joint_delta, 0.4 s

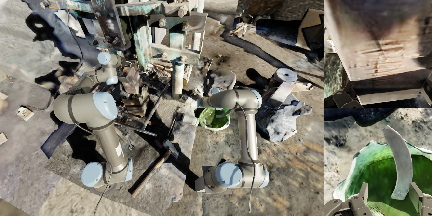R joints -90 -154 -84 -29 61 89, 700 -619 257, 4 -48 -88, -100 0 -4, 60. L joints -81 -115 -90 -25 66 -156, 798 245 738, 65 -31 -69, 42 91 -1, 87. Camera -125 -23 1502, 55 1 -84, 1 -100 -1

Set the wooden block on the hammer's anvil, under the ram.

R500500500500500500499 L495487508505503496461
